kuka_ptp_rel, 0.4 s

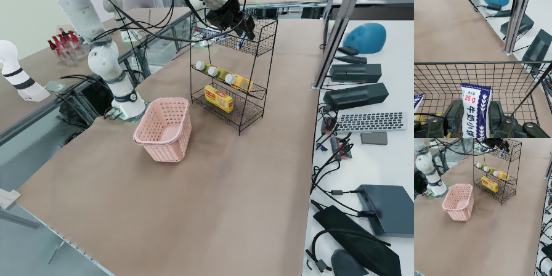R joints 38 2 -33 -108 44 124 -80, 641 180 395, 29 59 -76, 90 -44 0, 33. Camera 845 -544 655, -36 56 -75, 90 42 -12

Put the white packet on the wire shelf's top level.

PTP_REL {A1 -0.93, A2 -0.20, A3 1.01, A4 -0.36, A5 0.26, A6 0.45, A7 -0.21}
GRIP(0.1)
